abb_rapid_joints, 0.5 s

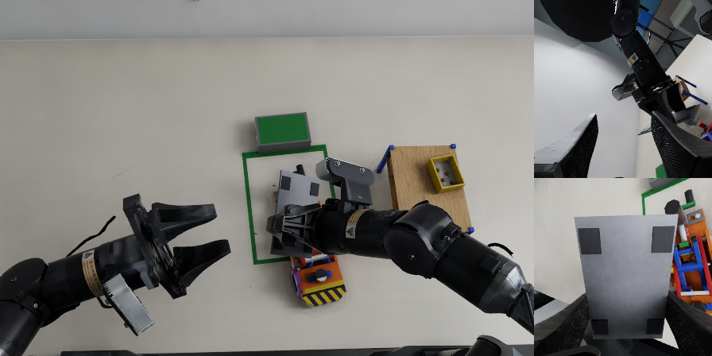R joints 43 73 -48 20 35 34, 208 -45 204, 31 55 -78, 4 -82 -57, 76. L joints -11 60 -21 70 -68 7, 166 65 321, 29 -95 6, -44 -19 -88, 56. Camera 3 3 850, 41 -1 -91, -2 -100 0
T_ROB_R: MoveAbsJ [43.5,72.6,-47.7,20.2,35.1,33.7], vmax, fine, tool0;
T_ROB_R: g_MoveTo 75.6;
T_ROB_L: MoveAbsJ [-11.1,59.9,-20.6,70.2,-68.1,6.8], vmax, fine, tool0;
T_ROB_L: g_MoveTo 56.4;

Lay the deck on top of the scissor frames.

T_ROB_R: MoveAbsJ [56.2,77.1,-41.3,-24.9,32.0,67.7], vmax, fine, tool0;
T_ROB_R: g_MoveTo 34.4;
